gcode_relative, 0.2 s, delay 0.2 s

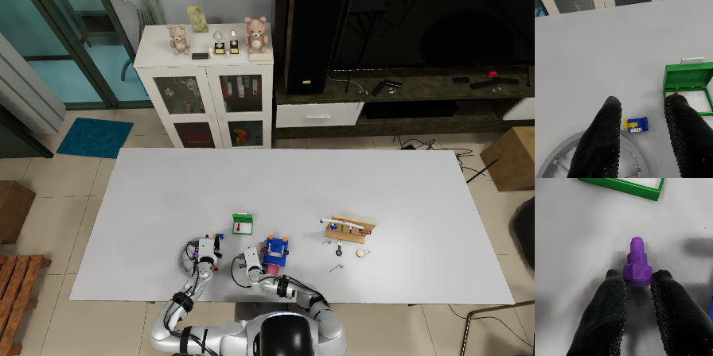R 306 105 22, 75 18 -64, 24 -97 0, 18. L 336 242 178, 92 -2 -39, -6 -99 -8, 28. Camera 28 42 1169, 49 -1 -87, -1 -100 0

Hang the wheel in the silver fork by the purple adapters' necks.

T1 G91 G1 X-0.2 Y0.5 Z1.4 A0.1 B0.0 C0.1 S0.0
T2 G91 G1 X-9.9 Y4.9 Z4.9 A3.3 B4.2 C-6.0 S28.8
